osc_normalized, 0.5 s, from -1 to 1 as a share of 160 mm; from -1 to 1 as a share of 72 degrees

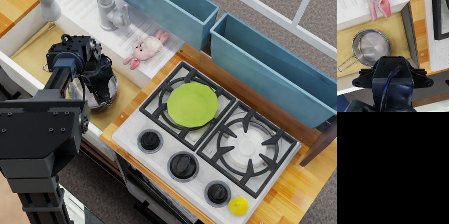R 258 208 3, -2 -5 -100, -26 -96 5, 26. Camera 79 -118 753, 29 24 -93, 64 -77 0

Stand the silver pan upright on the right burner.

[-0.001, 0.002, -0.106, -0.004, 0.005, -0.038, 0.08]
